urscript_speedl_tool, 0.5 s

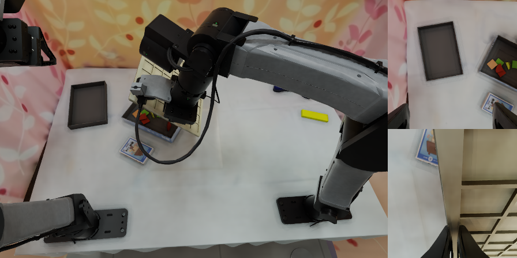R -34 411 261, -31 95 5, 9 -3 100, 8. L -310 290 313, -1 87 49, 100 -2 5, 70. Camera 595, 4 87 49, 100 -4 0

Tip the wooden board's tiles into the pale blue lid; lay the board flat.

speedl(in_tool([-0.123, -0.026, 0.030, 0.02, -0.44, -0.02]), a=5) # right
rq_move(255) # right
speedl(in_tool([0.000, 0.000, 0.000, 0.00, 0.00, 0.00]), a=5) # left
rq_move(71) # left
